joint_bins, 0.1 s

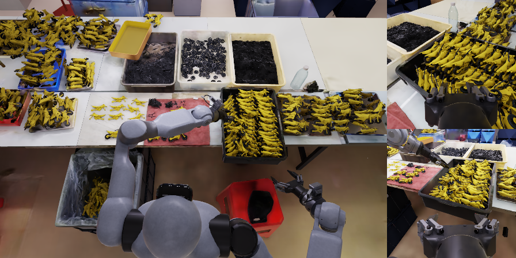R joints -132 49 108 121 51 -35 -55, 300 -451 206, 74 32 -59, 39 -92 -1, 90. L joints -32 -86 79 -64 -104 24 -7, 665 -248 144, 46 -61 -64, -80 -60 -1, 46. Camera -85 -47 1274, 49 1 -87, 5 -100 1

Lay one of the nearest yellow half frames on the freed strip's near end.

128 128 128 128 128 128 128 255 128 128 128 128 128 128 128 132
